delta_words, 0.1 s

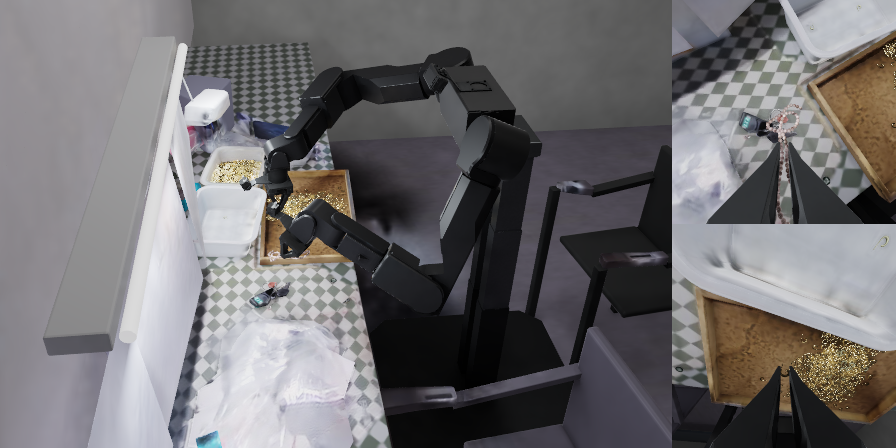R -160 1116 1724, 1 100 0, -29 1 96, 10. L -128 1097 1474, -47 85 25, 47 0 88, 9. Camera 1216, 0 56 83, 100 0 0

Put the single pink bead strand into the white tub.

R left 29 up 15 tipleft 1 close 10 L left 26 up 14 away 18 tipnear 2 cw 2 tipright 2 close 9
